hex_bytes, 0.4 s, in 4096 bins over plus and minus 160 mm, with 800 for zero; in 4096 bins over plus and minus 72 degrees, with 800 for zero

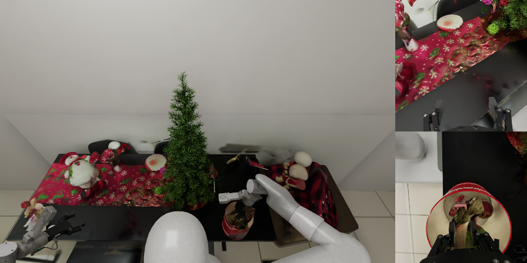R 206 1033 400, -25 97 -8, -6 7 100, 24. L -558 947 335, 43 57 70, 85 1 -52, 71. Camera 1238, 0 72 69, 100 0 0

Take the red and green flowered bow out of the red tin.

7558DE77C7527E4808FFF800800800800800800000
